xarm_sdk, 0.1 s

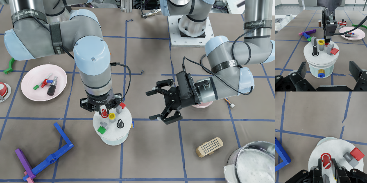R 585 -67 159, 0 0 -100, -18 98 0, 24. L 580 85 192, 9 -89 -44, -99 -10 1, 88. Camera 876 14 801, -50 5 -86, 1 100 5
right.set_servo_cartesian([584.6, -67.2, 159.1, -179.9, 0.0, -169.7])
right.set_gripper_position(228)
left.set_servo_cartesian([580.3, 84.6, 191.7, 178.6, -63.8, -82.9])
left.set_gripper_position(850)

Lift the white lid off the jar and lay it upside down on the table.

right.set_servo_cartesian([584.6, -66.4, 178.1, -179.9, 0.1, -169.7])
